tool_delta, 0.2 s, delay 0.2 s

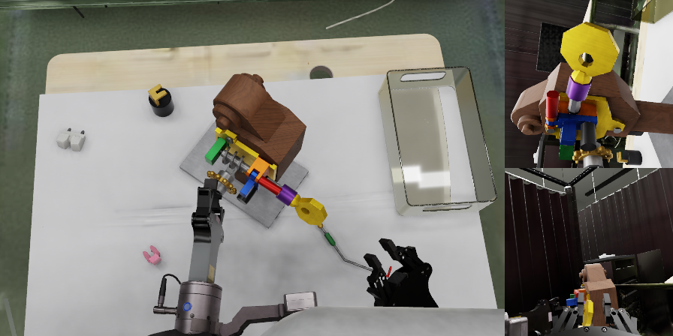R 167 697 118, -56 -49 67, 71 13 69, 23. L -57 765 222, 9 10 99, 17 98 -11, 24. Camera 964, 0 95 32, 100 0 0

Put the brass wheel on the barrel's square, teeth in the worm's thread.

R500500500500500500501 L502501504502500503476
